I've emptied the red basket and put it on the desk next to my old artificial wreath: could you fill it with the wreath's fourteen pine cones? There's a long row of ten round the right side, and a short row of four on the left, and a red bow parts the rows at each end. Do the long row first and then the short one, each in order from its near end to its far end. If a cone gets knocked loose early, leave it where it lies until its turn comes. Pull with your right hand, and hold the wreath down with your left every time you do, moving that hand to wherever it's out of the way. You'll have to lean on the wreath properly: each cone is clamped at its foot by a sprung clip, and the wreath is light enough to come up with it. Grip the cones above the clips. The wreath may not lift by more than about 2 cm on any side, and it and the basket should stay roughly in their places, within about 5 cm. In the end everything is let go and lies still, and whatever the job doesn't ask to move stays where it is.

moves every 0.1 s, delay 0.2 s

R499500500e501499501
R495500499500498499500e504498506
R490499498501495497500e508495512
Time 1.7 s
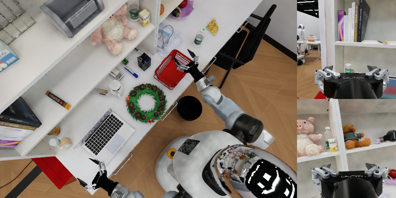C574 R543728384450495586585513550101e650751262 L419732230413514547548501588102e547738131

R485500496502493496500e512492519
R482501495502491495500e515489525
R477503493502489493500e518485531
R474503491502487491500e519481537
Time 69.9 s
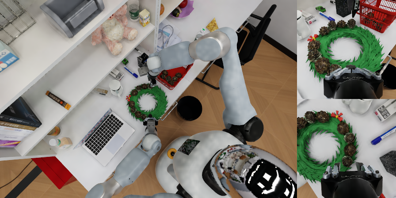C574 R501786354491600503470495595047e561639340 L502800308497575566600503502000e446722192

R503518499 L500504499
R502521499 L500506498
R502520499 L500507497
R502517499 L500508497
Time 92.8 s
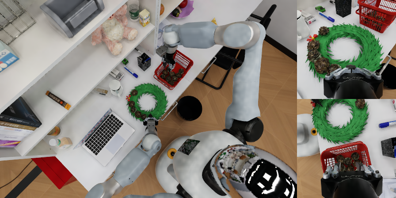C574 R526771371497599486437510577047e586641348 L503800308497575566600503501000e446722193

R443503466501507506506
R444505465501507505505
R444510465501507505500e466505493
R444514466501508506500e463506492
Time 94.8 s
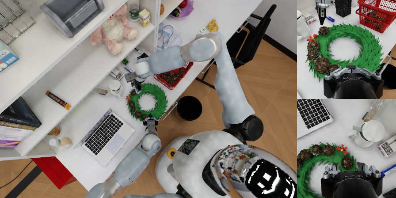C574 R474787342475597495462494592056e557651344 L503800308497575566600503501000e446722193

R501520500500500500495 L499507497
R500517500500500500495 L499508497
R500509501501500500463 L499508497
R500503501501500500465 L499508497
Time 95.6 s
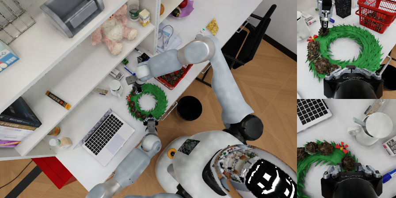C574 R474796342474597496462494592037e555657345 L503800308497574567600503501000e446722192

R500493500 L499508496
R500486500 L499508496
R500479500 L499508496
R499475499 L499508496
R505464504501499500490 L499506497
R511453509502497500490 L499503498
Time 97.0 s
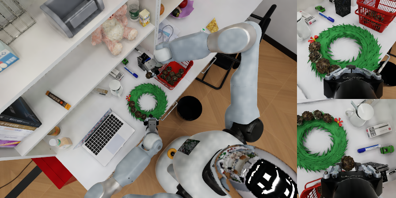C574 R502769365474596508442478579037e580632341 L504796308495578563600506500000e445721197

R555502543506494500490 L525495532499506508500e510495561
R554501542506494500490 L517495526499504507500e507485552
R554501542506494500490 L505496516500502505500
R553501544507494500490 L502496508
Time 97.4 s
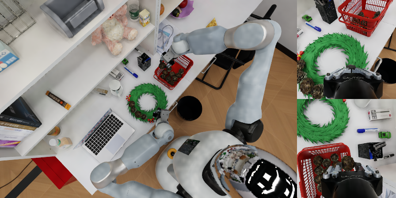C574 R524770382473595514434471569037e593631342 L517793318493580560598516491000e449723217

R541501534505496500490 L497496505e496482511
R529500524503497500490 L498495505e495478513
R513499512 L498494506
R505499506 L500496504
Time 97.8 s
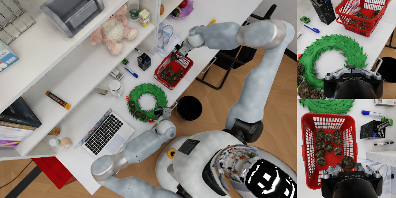C574 R542770396472594518428467561037e603631343 L518793320491580559598518489000e449719225

L500496504
L499497503
L500498502
hold
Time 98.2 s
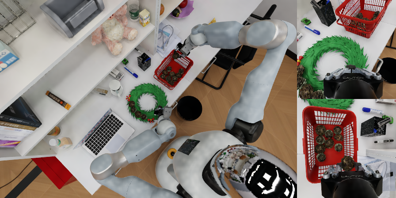C574 R544770398472594519427466560037e604632343 L518792321491580560598519489000e449717226

hold
hold
hold
hold
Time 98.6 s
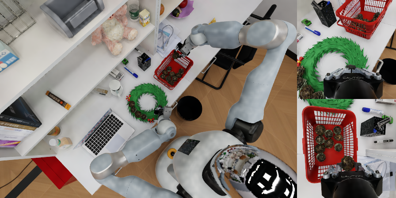C574 R544770399471594519427466560037e604632343 L518792321491579560598519489000e449716227

R500512499 L499507501
R499524499 L498514503
R501548497 L498518502
R501563498 L499517501
R503563496 L500514499e501498505
R502553498 L500511499e501497505
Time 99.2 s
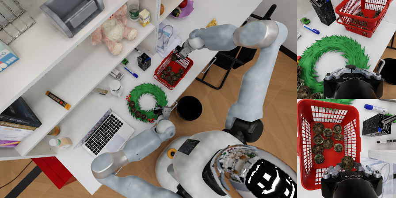C574 R543782399470593520427465559037e601639347 L517797322491579560598519489000e449717227

R500536500 L500505499
R502527500 L500503499
R500513501500500500514
R500505500500500500508
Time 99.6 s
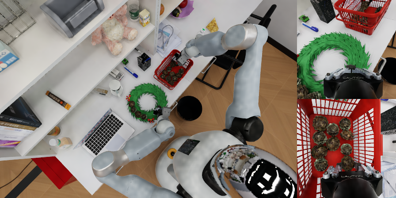C574 R544801398471594519427466560037e595651354 L517800322491579560598519490000e450717228

R499501500500500500506
hold
hold
hold
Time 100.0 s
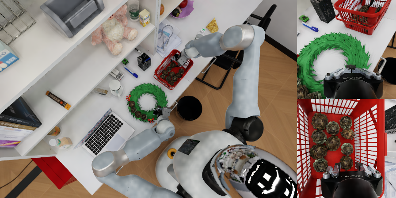C574 R544803399471594519427466560045e594653355 L517800322491579560598519490000e450717228

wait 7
R500489500
R500478500500502500500
R499455501499505500500
R501441499497506500500
R494434495498508501500
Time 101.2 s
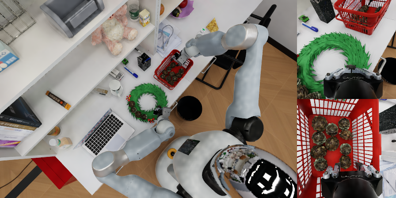C574 R544797398472594519428467561045e596648353 L517800322491579560598519490000e450717228

R491438488497509500500
R478461467496510500500
R469482454496513500500
R464497438494512500500
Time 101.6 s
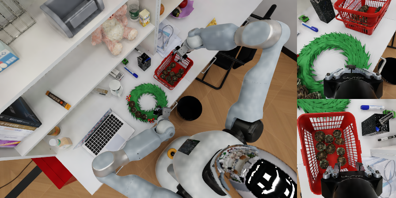C574 R541774394475595518437470572045e602634345 L517800322491579560598519490000e450717228

R462498440494511500500
R463500440494511499500
R464501441495511499500
R464501440495511500500
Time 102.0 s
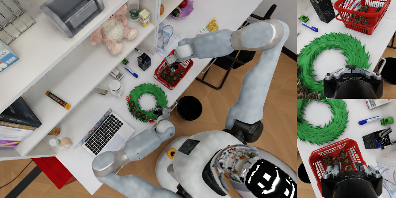C574 R527771373479597515453477585045e597630342 L517800322491579560598519490000e450717228

R464500440494511500500
R465502441494510499505e456492487
R465503441495510499505e447489480
R468506443496512499500
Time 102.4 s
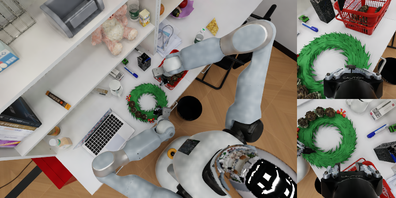C574 R513771349482598510470485594045e586630341 L517800322491579560598519490000e450717228

R471509442495513499500
R473512440494513499500e457505485
R473513439494513499500e457508485
R476517444495512500500
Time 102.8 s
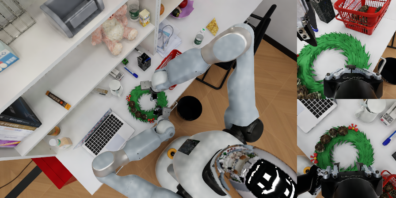C574 R500774326485599506490492599049e568629335 L517800322491579560598519490000e450717228

R478521447495512500500
R489523463496509499500e479531511
R496522477498505500500e492534521
R500513489498503500500
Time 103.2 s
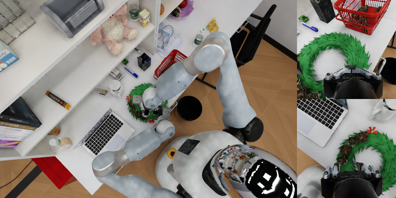C574 R491781305487599501509500600049e553634331 L517800322491579560598519490000e450717228

R500504494
hold
hold
hold
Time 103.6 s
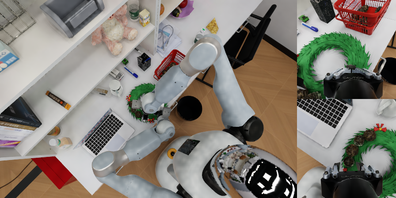C574 R490785300487599500512502599049e551642336 L517800322491579560598519490000e450717228

hold
R500506501 L500501500
R500512501 L500502499
R501518502e503527518 L501503499
R502521502e505533522 L501505498
R501519498499501500495 L501506497
R500515498500500501495 L500508496
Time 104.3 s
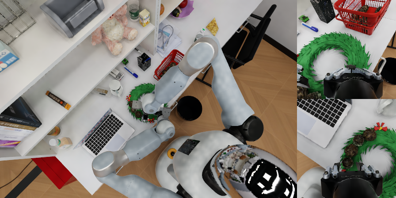C574 R491791301487599501512501599049e551647339 L517800322491579561598519490000e450717228

R499508500500500501470e502514507 L500508496
R501504500500499500472e503510506 L500507496
R499500500500500500480 L500507496
R498500500500500500488 L500507496
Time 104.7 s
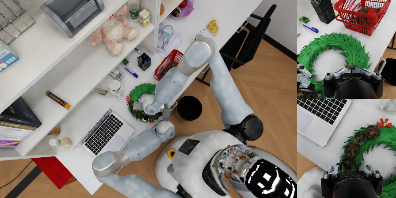C574 R491796301487599500512501599034e551655343 L517800322491578562598520490000e450717228

R498500500500500500488 L500507496
R498500500500500500488 L500507496
R498492500 L500507496
R498485500 L500507496
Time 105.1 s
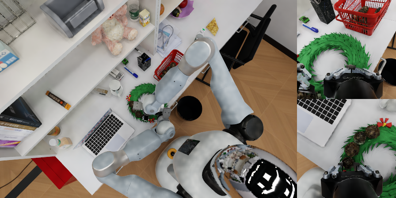C574 R491796301487599500512501599030e552655343 L517800322491578562598520490000e450717228

R498478500e513492504 L500507496
R500476501e516492506 L500507496
R503467509500497500490 L500505497
R505456518501494500490 L500503498
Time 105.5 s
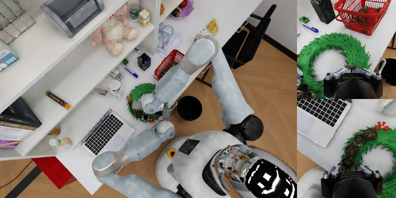C574 R490790301487599500512501599030e555652344 L517800323491578562598520490000e450717228

R514464539502488501490 L500501499
R525477552502482501490e548475505 L500498499
R535486560501481499490e547477502 L499499500
R536485562503481498490 Le499494504
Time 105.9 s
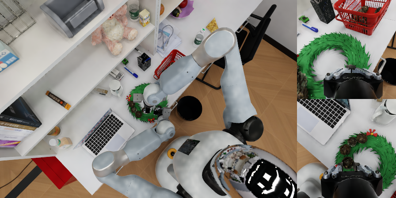C574 R494776311486599499497500600030e569644346 L517800322491579561598519490000e450717228

R536488563503482499490 Le499494504
R535489561502482499490e530481492
R537493559501484499490e519477487
R540495563503485499490
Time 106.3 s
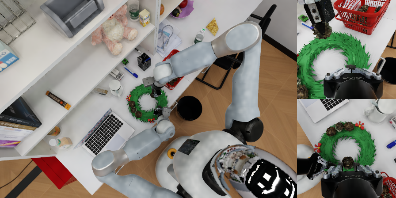C574 R508771333487599497466498594030e586638347 L517800322491579560598519489000e450716229

R544499560502487499490
R544501558502488499490e518496498
R543501557502487499490e515499499
R544501557502486499490
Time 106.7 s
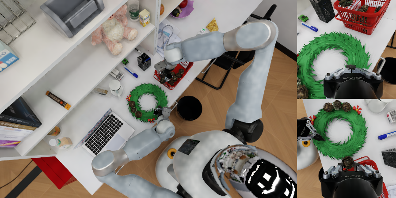C574 R523769356488599497444496583030e594633344 L517800322491579560598519489000e450716229

R544501557502487499490
R543502557502487499490
R533501544501491500490
R525502531501495500490
